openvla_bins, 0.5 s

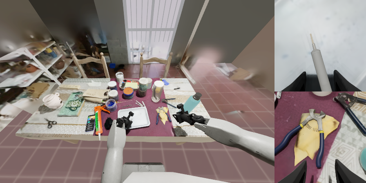R 332 200 723, -26 4 97, 92 -31 26, 39. L -73 299 816, 32 28 90, 78 46 -42, 39. Base. Camera 827, -1 -66 -75

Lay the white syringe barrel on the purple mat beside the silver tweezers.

128 128 128 128 128 128 112 129 128 128 128 127 128 0 128 128 128
